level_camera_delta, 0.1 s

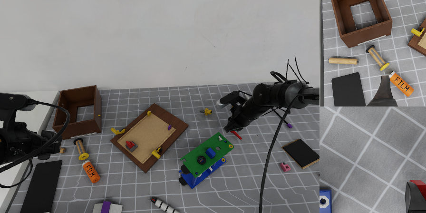R 248 556 380, -14 97 20, 83 1 56, 11. L -268 338 208, 0 80 60, 99 9 -12, 49. Camera 597, -2 75 66, 100 3 0

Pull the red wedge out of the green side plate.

R500507503502501500489 L500500500500500500501
